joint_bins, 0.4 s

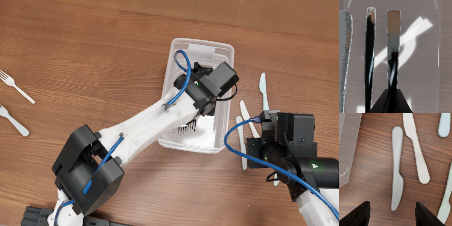R joints 9 76 54 -47 -2 -5, 289 -206 128, 35 8 -93, 22 -98 0, 45. L joints -39 126 103 -51 -13 -38, 404 -32 86, 36 0 -93, 1 -100 1, 7. Camera 141 3 754, 30 5 -95, 17 -99 0

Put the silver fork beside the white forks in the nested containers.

128 128 128 128 128 128 123 128 127 127 129 128 128 0
